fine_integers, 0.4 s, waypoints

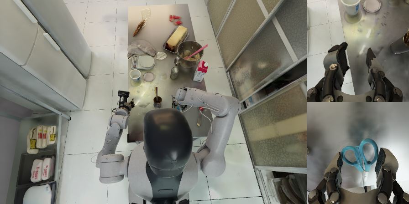R 419 -189 51, 6 -1 -100, -37 -93 -1, 69. L 442 185 207, 81 -17 -56, -21 -98 0, 34. Camera 13 34 1182, 38 -2 -93, -6 -100 -1
41902,-18937,5063,30822,-5875,938,6940,44237,18522,20676,26799,-2807,14227,3367

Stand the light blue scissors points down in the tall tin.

45771,-12878,18004,30658,-3642,6910,2796,44235,18514,20669,26812,-2806,14219,3516
